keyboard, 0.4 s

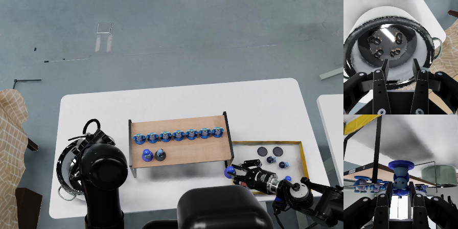R 203 1086 295, -67 59 45, -54 2 -84, 31. L -333 1078 297, -29 96 -1, -63 -19 -75, 44. Camera 1278, -2 90 44, 100 2 0

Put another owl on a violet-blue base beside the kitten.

R> a49 r22 w6 q3 x19
